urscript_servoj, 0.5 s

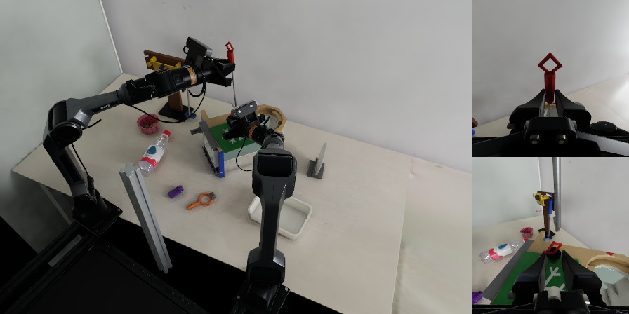R joints 18 108 -68 -74 -42 54, 433 -6 206, 47 83 -31, 87 -50 0, 25. L joints -38 93 -93 50 25 -53, 407 -7 443, 89 -42 -18, -42 -91 3, 17. Camera -352 -370 993, 60 27 -75, 41 -91 0
servoj([0.3156, 1.8897, -1.1789, -1.2844, -0.7373, 0.9435]) # right
rq_move(192) # right
servoj([-0.6639, 1.6233, -1.6305, 0.8684, 0.4427, -0.9208]) # left
rq_move(212) # left

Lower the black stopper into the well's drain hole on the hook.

servoj([0.3136, 1.8951, -1.1784, -1.2789, -0.7310, 0.9337]) # right
rq_move(255) # right
servoj([-0.7164, 1.6648, -1.6623, 0.9393, 0.4989, -1.0007]) # left
rq_move(255) # left
